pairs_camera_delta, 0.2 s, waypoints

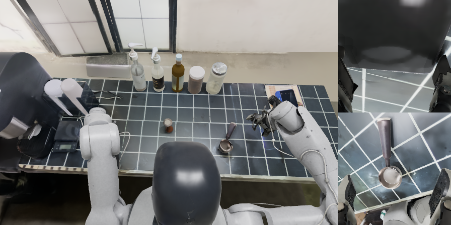R 412 58 938, -6 16 99, 78 62 -5, 96. L -318 176 1103, 4 57 82, -19 -80 57, 99. Camera 1070, -1 -47 -89

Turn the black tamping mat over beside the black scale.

R: position x=+0 y=+0 z=+0 grip=-1 | L: position x=+3 y=+23 z=-12 rotation rx=-0.5 ry=+1.2 rz=+2.7 grip=+1
